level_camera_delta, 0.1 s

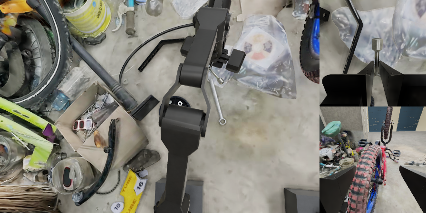R 291 195 167, 3 21 98, 100 2 -3, 86. L 15 681 278, 0 100 0, 91 0 -42, 7. Camera 743, -23 95 19, 97 23 0

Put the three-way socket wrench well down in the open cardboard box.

R500500500 L494498502500499500493
